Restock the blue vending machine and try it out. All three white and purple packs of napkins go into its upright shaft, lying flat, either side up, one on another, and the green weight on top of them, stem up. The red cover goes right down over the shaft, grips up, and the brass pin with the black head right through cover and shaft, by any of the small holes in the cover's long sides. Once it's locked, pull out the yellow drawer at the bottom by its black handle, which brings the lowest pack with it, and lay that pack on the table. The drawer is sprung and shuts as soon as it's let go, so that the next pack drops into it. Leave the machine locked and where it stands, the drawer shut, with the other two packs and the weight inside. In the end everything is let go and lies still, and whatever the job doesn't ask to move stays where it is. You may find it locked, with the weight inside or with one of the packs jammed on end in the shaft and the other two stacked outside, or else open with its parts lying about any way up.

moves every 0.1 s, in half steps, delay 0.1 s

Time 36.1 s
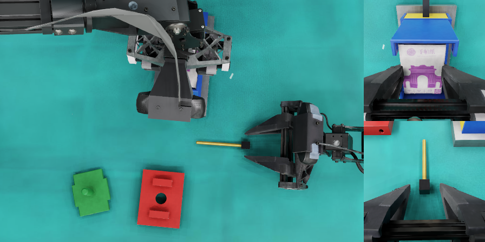C579 R530700274414551507509500600038 L501677304502600501401502511043

R496496498 L492536499499500508518
R496498498 L492530499500500506518
R496498498 L492528499500500506513
R496498498 L492526499500500506500
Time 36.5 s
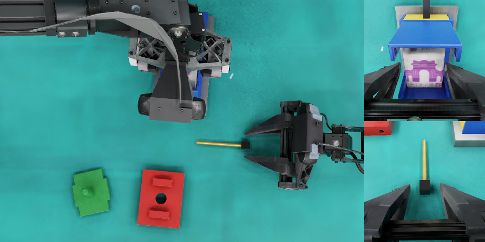C579 R529700274414551507509500600038 L501679304502600501401502511058

L492522499500500506500
L494512500
L498506500
R500500500500500500490
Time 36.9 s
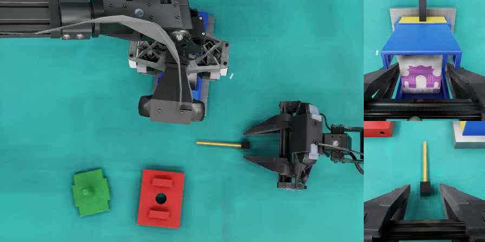C579 R529700274414550507509501600038 L500682304500600500401500511059

R500500500500500500490
R502500500500500500494
hold
hold
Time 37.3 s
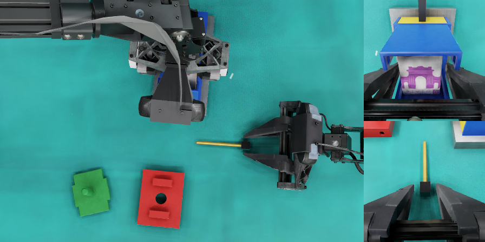C579 R529700274414550507509501600029 L500682304499600500401499511059

hold
R500500500500500500472 L500478500
R500500500500500500472 L500456500
R500500500500500500485 L502426500
R500500500500500500488 L506400500
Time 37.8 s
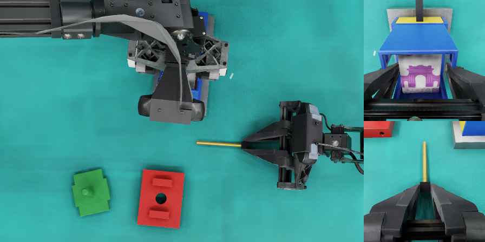C579 R529700274414550507509501600013 L499681304497600500401497511059

R500502500500500498488 L489388479500494494477
R500500500500500500488 L471388458500490494477
R502484500 L444408418500488494486
R500464500 L422428388500486494500
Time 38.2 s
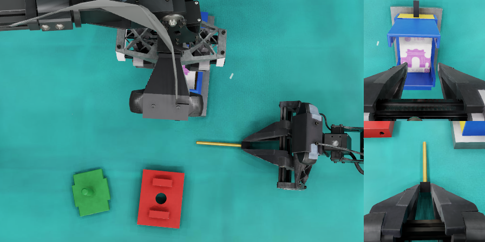C579 R529700274414550507509501600013 L496666301497600500400497505038

R509426521 L407478373500486496500
R521400540500500504490 L405516373500486496500
R535386571502502506490 L404546381500486498500
R546384587502502506490 L406558385500484498500
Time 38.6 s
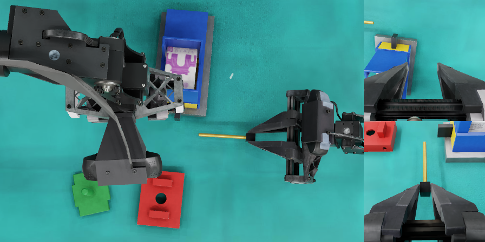C579 R530687277413549507508501600013 L480663280498600501400498495037

R543404579502502506490 L408564385500484498500
R536426565 L408566385500486498500
R522462532 L422568406500488498500
R513486513 L439570426498492496500
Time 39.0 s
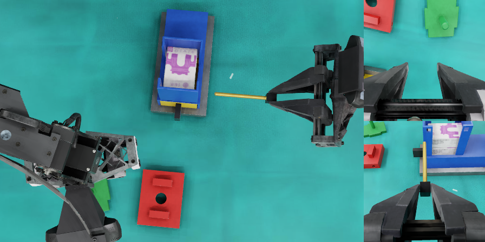C579 R536671290412546509510501599013 L464675261498600501401498484037

R506500500 L467558460498494498500
L485548483
L494532496
L496520498
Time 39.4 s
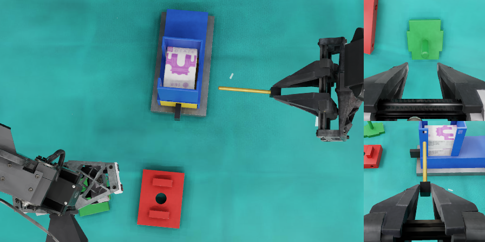C579 R537670291412546508510501600013 L459684254500600500402500481037

L496512498
L494510498
L496510498
L496508498
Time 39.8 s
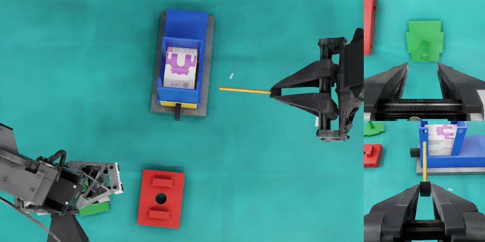C579 R538670291412546508510501600013 L459685254500600500402500480037

L496506498
L498504498
L498502498
hold
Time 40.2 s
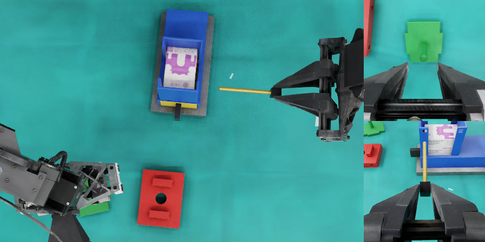C579 R538670291412546508510500600013 L459685254499600500402499480037

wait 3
L498520498
L498540498502498498500
L498550498
L498548500
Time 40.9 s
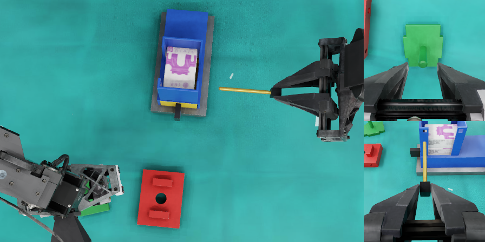C579 R538670291412547508510500600013 L458690253500600501402500479037

L500532502
L502520504
L500510502500500500490
L500508502500502500490
